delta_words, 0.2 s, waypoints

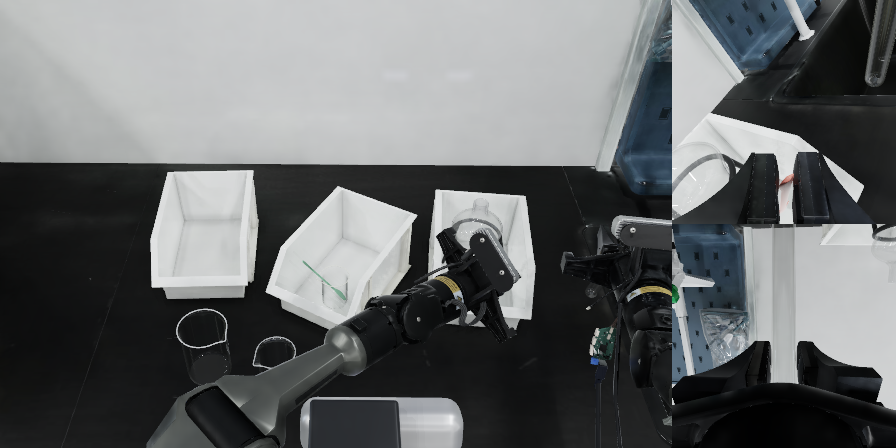R 356 591 643, 12 14 98, -99 1 12, 17. L 230 679 672, 74 27 62, 46 47 -75, 6. Camera 843, 0 66 75, 100 0 0

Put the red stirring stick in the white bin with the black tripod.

R left 1 tipaway 0 close 17 L away 10 tipnear 2 ccw 3 tipright 2 close 6
